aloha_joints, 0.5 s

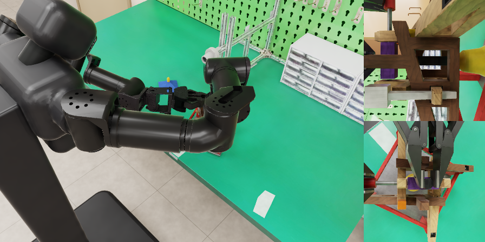R joints -90 -52 97 -100 -87 67 1, 478 -219 185, 19 21 -96, 75 -67 0, 14. L joints -41 18 -79 -86 -132 5 -26, 528 -150 205, 75 -65 -9, 65 76 0, 13. Camera -202 -740 1057, 49 49 -72, 72 -70 1
[-0.720, 0.323, -1.377, -1.496, -2.310, 0.092, -0.452, 0.12, -1.565, -0.910, 1.685, -1.743, -1.526, 1.167, 0.020, 0.13]

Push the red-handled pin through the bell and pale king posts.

[-0.722, 0.325, -1.375, -1.500, -2.307, 0.088, -0.453, 0.00, -1.567, -0.882, 1.683, -1.718, -1.535, 1.170, 0.016, 0.00]
